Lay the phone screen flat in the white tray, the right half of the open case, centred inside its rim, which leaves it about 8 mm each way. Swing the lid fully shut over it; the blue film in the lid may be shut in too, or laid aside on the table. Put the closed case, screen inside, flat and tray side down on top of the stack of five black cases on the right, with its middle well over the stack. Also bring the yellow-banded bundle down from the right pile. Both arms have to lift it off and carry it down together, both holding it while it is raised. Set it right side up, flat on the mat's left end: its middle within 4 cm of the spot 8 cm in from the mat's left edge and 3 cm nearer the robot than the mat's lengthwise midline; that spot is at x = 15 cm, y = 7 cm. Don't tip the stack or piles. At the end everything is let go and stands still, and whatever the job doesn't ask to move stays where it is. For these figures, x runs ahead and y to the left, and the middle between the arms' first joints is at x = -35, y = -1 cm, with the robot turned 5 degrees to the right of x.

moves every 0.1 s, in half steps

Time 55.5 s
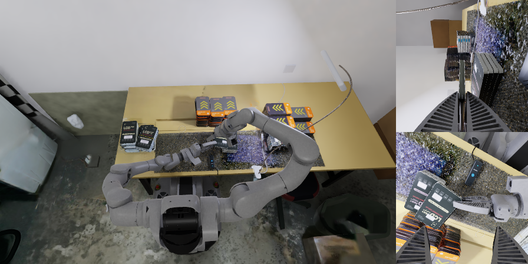C558 R529782419483593533411500453120e602693340 L532818427589509544492600497012e404752355

L521500507498508499490
L525502510498508499490
L528502513500510500490
L527500512500510500490
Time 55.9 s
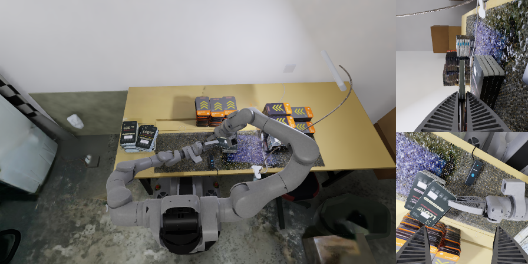C558 R529782419483593533411500453120e602693340 L536820429592509539492600497012e411751358

L524498512500508500490
L522498508498506499490
L521500507498506499490
L519500505500506500490
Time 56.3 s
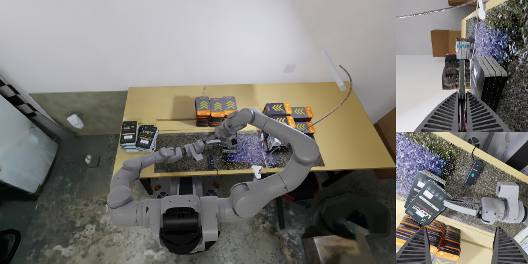C558 R529782419483593533411500453120e602693340 L539820431593509534491600496012e418750360

L513502503
L507506501
L504510498
L505510497
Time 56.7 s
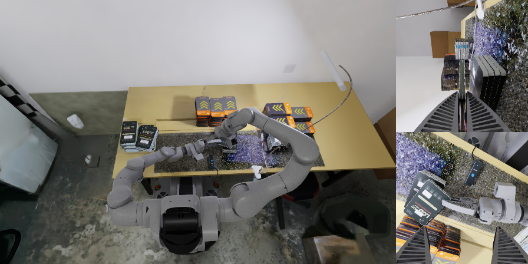C558 R529782419483593533411500453120e602693340 L540822432594509534491600497012e423750360

L505510497
L505508497
L504508495
L503508497
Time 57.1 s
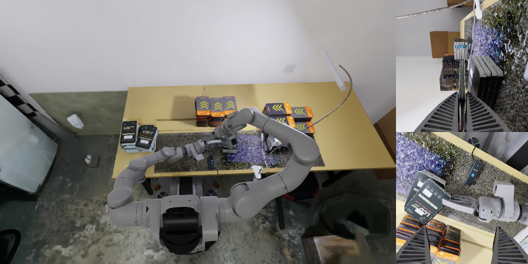C558 R529782419483593533411500453120e602693340 L540823432594509534491600497012e426751360

L504510498
L505510497
L505510497
L504510495
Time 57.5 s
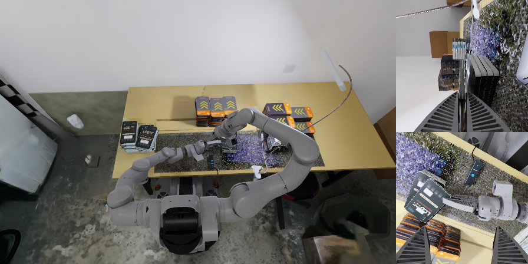C558 R529782419483593533411500453120e602693340 L540826432594509534491600497012e430752359

L505508497
L505506497
L504502498
L503500497
